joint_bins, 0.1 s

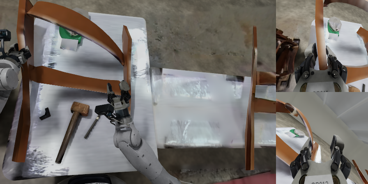R joints -75 -67 49 -108 -120 23 14, 518 -45 282, 85 29 44, -6 -77 63, 65. L joints 45 -48 -56 -77 27 22 -33, 690 369 220, 91 2 -41, 10 -98 19, 29. Camera 148 8 951, 44 -20 -88, -2 -98 21

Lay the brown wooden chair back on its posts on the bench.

127 130 130 124 131 126 130 132 132 127 125 136 124 119 134 0
